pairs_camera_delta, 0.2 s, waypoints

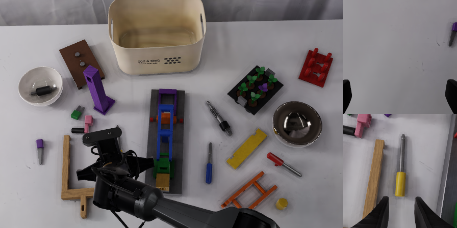R -124 109 943, -8 -10 99, 98 -17 6, 27. L -408 164 788, -20 3 98, 90 -39 20, 100. Camera 968, 0 -45 -89

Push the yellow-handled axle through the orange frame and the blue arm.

R: position x=-2 y=+4 z=+6 rotation rx=-0.5 ry=-0.2 rz=+3.3 grip=-1 | L: position x=+0 y=+0 z=+0
